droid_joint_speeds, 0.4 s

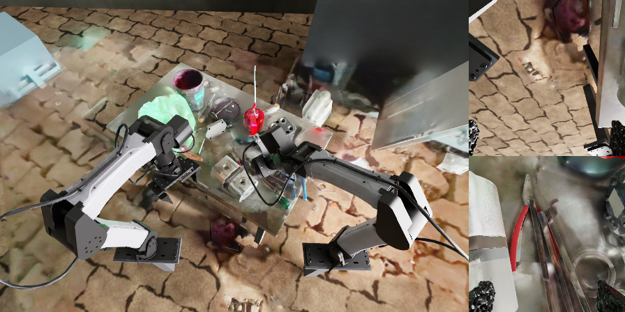R joints 44 85 59 -32 5 7, 279 -61 120, 45 30 -84, 57 -82 1, 71. L joints -29 74 71 -90 14 -76, 140 186 175, -17 -18 -97, 73 -68 0, 94. Camera -172 25 876, 53 1 -85, 3 -100 1

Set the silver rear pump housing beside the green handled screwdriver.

[0.08, -0.63, -0.44, -0.45, 0.01, 0.11, 0.39, 0.00, 0.00, 0.00, 0.00, 0.00, 0.00, 0.00]
